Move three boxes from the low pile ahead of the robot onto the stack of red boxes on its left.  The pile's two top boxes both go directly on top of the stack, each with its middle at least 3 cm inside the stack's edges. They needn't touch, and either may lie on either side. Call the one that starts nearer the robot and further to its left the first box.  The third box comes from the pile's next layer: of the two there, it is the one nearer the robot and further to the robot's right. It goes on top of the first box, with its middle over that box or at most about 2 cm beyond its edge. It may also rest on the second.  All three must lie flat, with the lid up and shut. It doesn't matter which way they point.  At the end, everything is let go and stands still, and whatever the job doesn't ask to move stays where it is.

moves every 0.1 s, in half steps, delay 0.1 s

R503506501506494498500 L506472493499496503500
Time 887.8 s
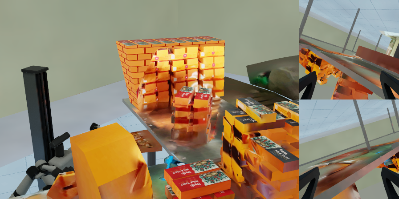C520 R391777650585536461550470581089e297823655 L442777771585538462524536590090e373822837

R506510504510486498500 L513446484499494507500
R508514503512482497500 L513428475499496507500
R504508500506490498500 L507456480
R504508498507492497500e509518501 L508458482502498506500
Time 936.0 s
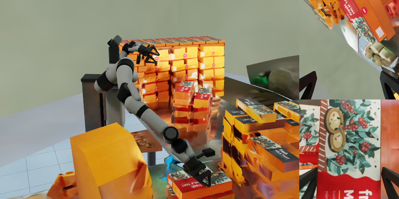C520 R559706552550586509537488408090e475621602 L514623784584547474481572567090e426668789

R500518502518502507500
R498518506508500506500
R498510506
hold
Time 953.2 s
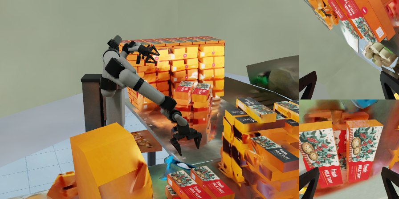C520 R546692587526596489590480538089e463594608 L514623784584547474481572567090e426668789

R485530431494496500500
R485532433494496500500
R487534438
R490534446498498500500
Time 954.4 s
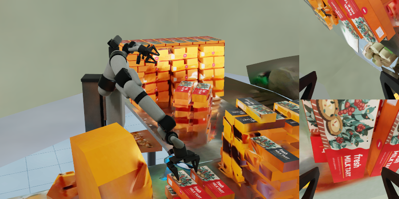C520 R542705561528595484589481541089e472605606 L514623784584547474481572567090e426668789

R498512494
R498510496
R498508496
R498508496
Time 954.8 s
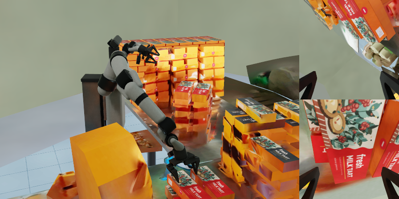C520 R541706559528595485589481541089e474607606 L514623784584547474481572567090e426668789

R498506496
R498504500
hold
hold
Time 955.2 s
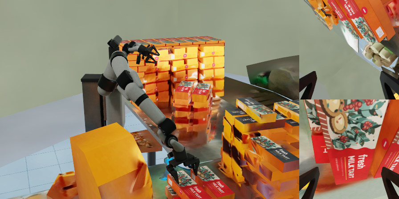C520 R541707559528595485589481541089e474608606 L514623784584547474481572567090e426668789

hold
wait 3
R500514500
R502528502
R500540504
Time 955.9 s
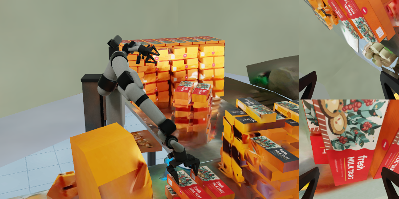C520 R541709559528595485589481541089e475609606 L514623784584547474481572567090e426668789

R502540504
R504532496
R502530496
R508518500
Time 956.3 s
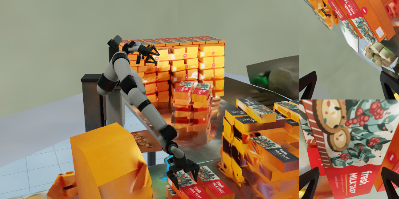C520 R542716560527595486589481542089e478613607 L514623784584547474481572567090e426668789

R514506503
R520496505
R520496503
R512496500
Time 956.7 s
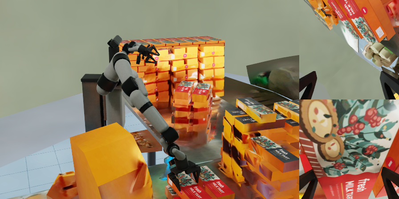C520 R544718561527595486589480542089e480616607 L514623784584547474481572567090e426668789

R512500502491500514500
R508504502483500529500
R510508504485500527500
R508510504491500516500
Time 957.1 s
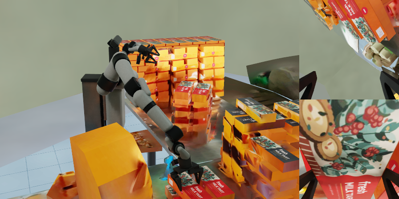C520 R545720561515597478591496542090e484617609 L514623784584547474481572567090e426668789

R502506502496500508500
hold
hold
hold
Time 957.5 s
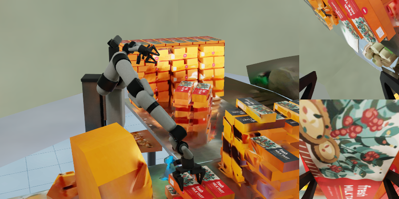C520 R546720561512597477590499543090e486618610 L514623784584547474481572567090e426668789

hold
R498512500
R500526500
R498524502500500502460
R498512504500498502460
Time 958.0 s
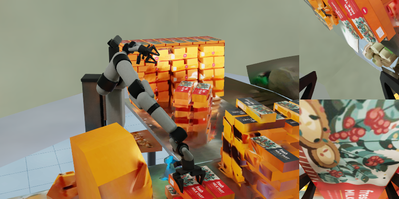C520 R546723560511596476591500542087e487620611 L514623784584547474481572567090e426668789

R498504504500498500460
R498504504500498500460
R500502500500500500460
R498494500
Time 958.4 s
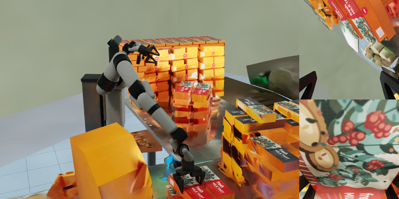C520 R546723560511596476591501542087e487620611 L514623784584547474481572567090e426668789

R498488502
R500458500
R502434502
R506410494
R507396482498504494490
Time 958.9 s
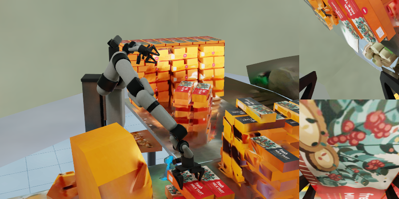C520 R546717564509597478589502545087e485615610 L514623784584547474481572567090e426668789

R503424480498504494490
R501462484
R498490496
R498494498
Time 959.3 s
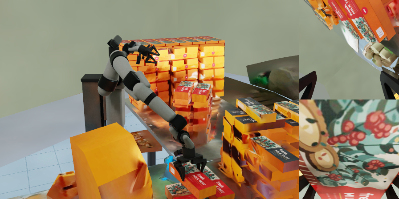C520 R546708561512597477590500543087e481609609 L514623784584547474481572567090e426668789

R502490498
R504488498
R504488498
R502490498
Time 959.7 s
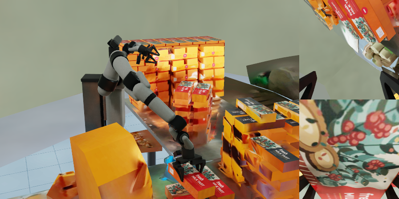C520 R546708562511597477590500543087e481609609 L514623784584547474481572567090e426668789

R500494496
R498496496
R498496496
R498496496
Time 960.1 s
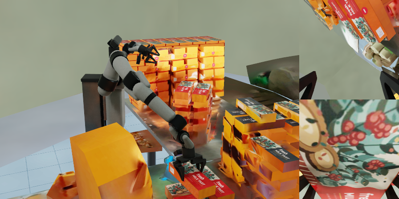C520 R546708561511597477590500543087e481609609 L514623784584547474481572567090e426668789

R500498498
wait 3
R501486528500494500490
R504472554500488500490
R509460566500486498490
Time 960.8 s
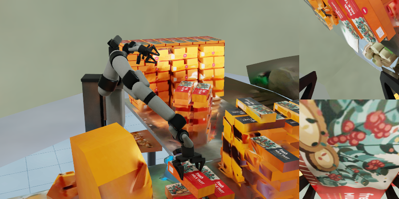C520 R545707565511597478589501546087e479607609 L514623784584547474481572567090e426668789

R512454556498488496490
R506454554498488498490
R506458556500488498490
R506460558500488498490
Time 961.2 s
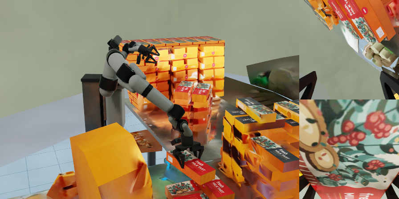C520 R546699580513597480583500556087e473598609 L514623784584547474481572567090e426668789

R506462558498488498490
R507460560498488498490
R507460560500486498490
R506460558500486498490
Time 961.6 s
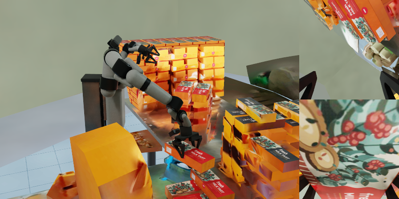C520 R547692593515597481577500564087e469593610 L514623784584547474481572567090e426668789

R504460558498486498490
R505462562500486498490
R507462562500488498490
R507462560500488498490
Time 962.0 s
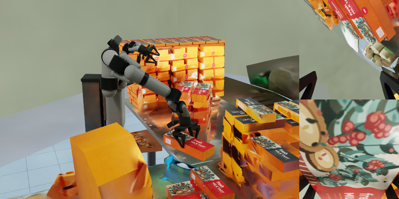C520 R547685605518597482571500571087e465589611 L514623784584547474481572567090e426668789

R505464562498486498490
R505464562498486500490
R507464564500486500490
R509462566500486498490
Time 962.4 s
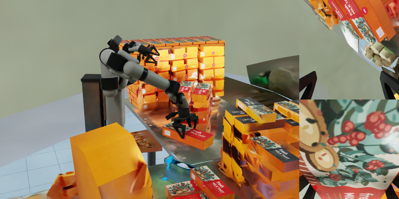C520 R547679616519597483565501576087e463586612 L514623784584547474481572567090e426668789

R509460572500484498490
R509460576500484498490
R511460572500484498490
R509462572500484500490
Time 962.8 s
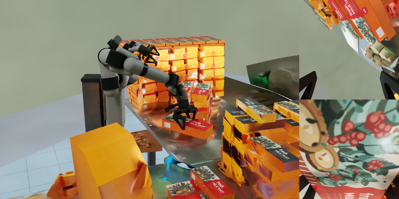C520 R548672629521597485557500582087e463584614 L514623784584547474481572567090e426668789

R507464572500482500490
R507466574500482500490
R505468574500482500490
R507468574500484500490
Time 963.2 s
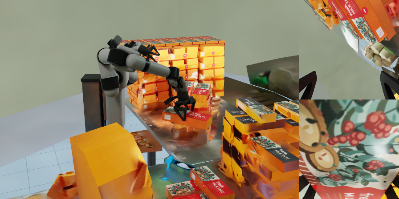C520 R549667640522597487550500587087e464582616 L514623784584547474481572567090e426668789

R507470574500484500490
R507472574500482500490
R505474576500482500490
R505474576500484500490
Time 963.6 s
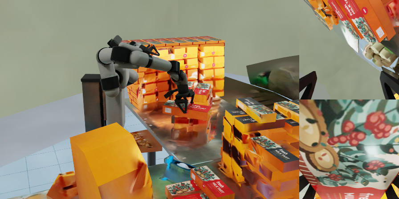C520 R551661655523597490540500592087e468580619 L514623784584547474481572567090e426668789

R505476578500484500490
R507478576500484498490e531498513
R507480576500484500490e533500515
R507486576500484500490
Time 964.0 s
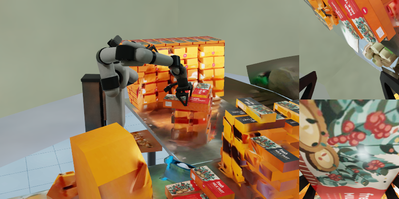C520 R552657668525597492531500595087e472579622 L514623784584547474481572567090e426668789

R505490576500484502490
R509488576500486500490
R511486574500486500490
R509490576500486500490
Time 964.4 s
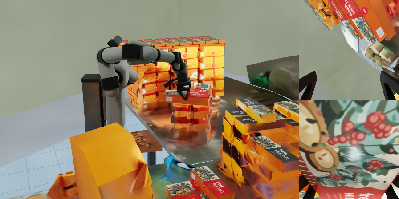C520 R553654684525597495519500598087e480578627 L514623784584547474481572567090e426668789

R509490576502486500490
R509494578502486500490
R509494576500486502490
R509496578500486502490
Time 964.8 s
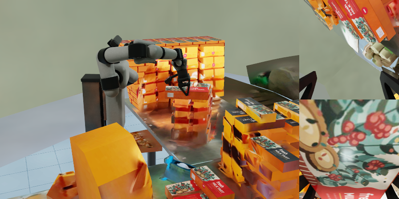C520 R554652696526597497512500599087e486579632 L514623784584547474481572567090e426668789

R509496580500486500490
R505498580500484502490
R505498580500484502490
R507496578502486500490
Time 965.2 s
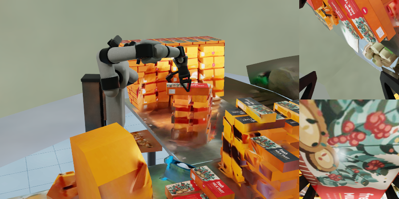C520 R557651712526597499502500600087e495581641 L514623784584547474481572567090e426668789

R507496578502486500490
R507496578500484500490
R509496580500484500490
R507498580500484500490
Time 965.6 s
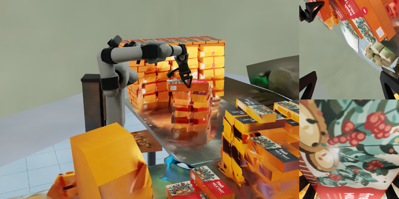C520 R559650726526597502493499600087e501584651 L514623784584547474481572567090e426668789

R507498578500484500490
R505498578500484500490
R505496580500484500490
R505496580500484500490
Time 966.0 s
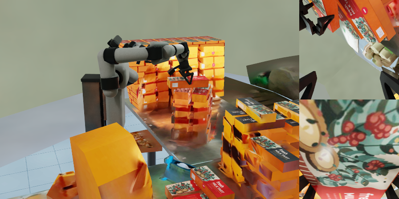C520 R561649741525597505483499599087e506588662 L514623784584547474481572567090e426668789

R505498580500484500490e521532569
R503504574500486500490
R501510566500488502490
R498512540498492502490
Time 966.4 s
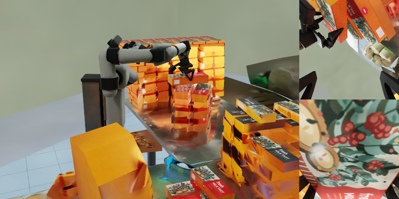C520 R562649754525597507475500597087e509592674 L514623784584547474481572567090e426668789

R497516530
R499524526500496500490
R503524522
R497522520
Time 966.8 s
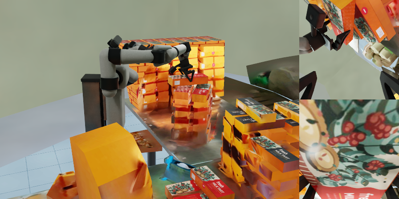C520 R563652757525597505474501597087e509595679 L514623784584547474481572567090e426668789

R497518518
R497518514
R498516508
R498514510
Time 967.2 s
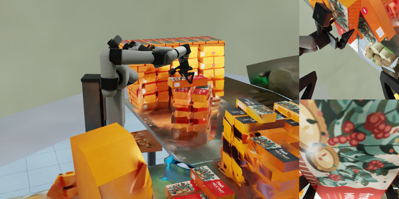C520 R563655759525597506473501596087e510597681 L514623784584547474481572567090e426668789

R499514512
R499512512
R498510510
R500508510
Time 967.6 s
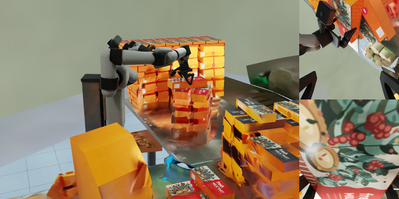C520 R563657760525597506472501596087e510598681 L514623784584547474481572567090e426668789

R500506508
R498504508
R498502508
R498502508
R498502508
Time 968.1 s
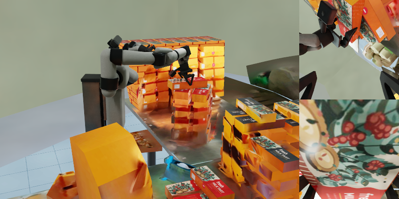C520 R563658760525597506473501596087e510598682 L514623784584547474481572567090e426668789

R498500506
hold
hold
hold
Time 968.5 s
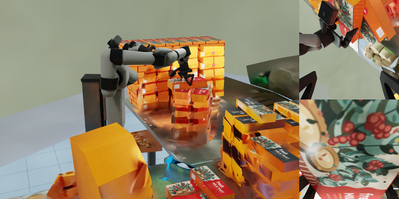C520 R562658761524597507472500596087e510598682 L514623784584547474481572567090e426668789

hold
R500500500500500500514
hold
hold
hold
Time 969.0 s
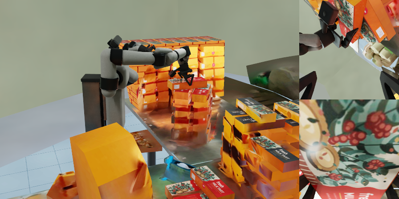C520 R562658761525597507473500596089e510598682 L514623784584547474481572567090e426668789

hold
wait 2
R500470500
R500440500
R496422496
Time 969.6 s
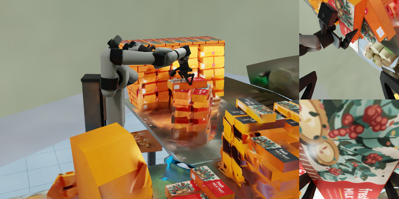C520 R563655761525597507473499596089e510597682 L514623784584547474481572567090e426668789

R492426492
R475440477
R462446462
R458456452
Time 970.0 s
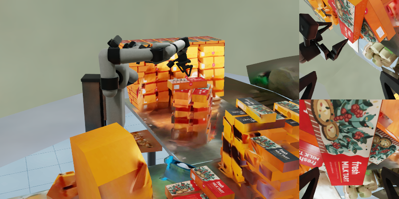C520 R557641760524597509471498596089e507590679 L514623784584547474481572567090e426668789

R464464453
R470472459e472454459
R475478467e473458469
R477478475
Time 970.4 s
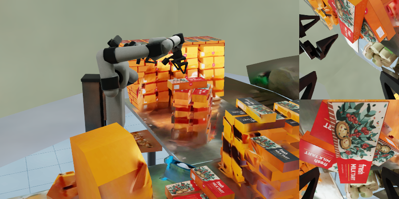C520 R550637753525597506472501596089e504583670 L514623784584547474481572567090e426668789

R479482481
R487488485
R491492486
R490490488
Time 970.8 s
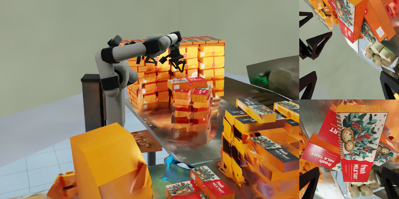C520 R547634751525597507472501596089e501580667 L514623784584547474481572567090e426668789

R488490489
R490492490
R490492490
R490492490
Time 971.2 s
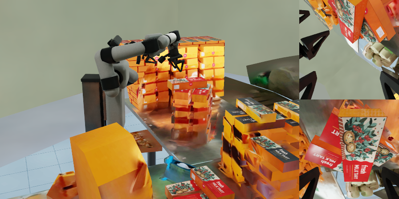C520 R545633750525597507472500596089e500578665 L514623784584547474481572567090e426668789

R494494492
R498498494
R500500494
R498498496
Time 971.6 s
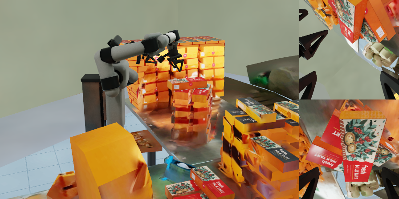C520 R544632749525597507472500596089e500578665 L514623784584547474481572567090e426668789

R498498496
R498498496
hold
hold
hold
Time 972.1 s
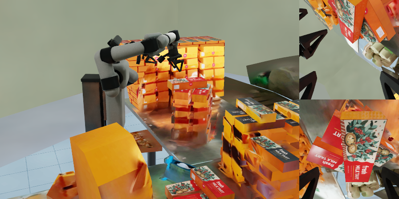C520 R544632749525597507472500596089e500578664 L514623784584547474481572567090e426668789

hold
hold
hold
hold
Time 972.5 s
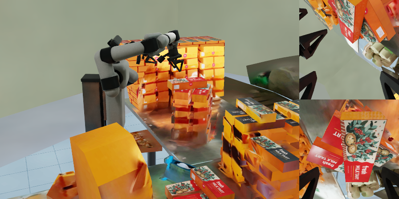C520 R544632749525597507472500596089e500577664 L514623784584547474481572567090e426668789

hold
hold
hold
hold
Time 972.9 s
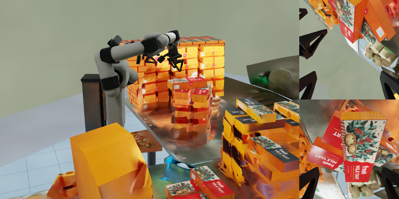C520 R544632749525597507472500596089e500577664 L514623784584547474481572567090e426668789

hold
hold
hold
hold
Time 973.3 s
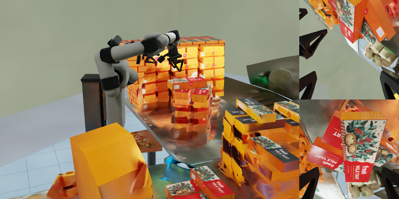C520 R544632749525597507472500596089e500577664 L514623784584547474481572567090e426668789

done
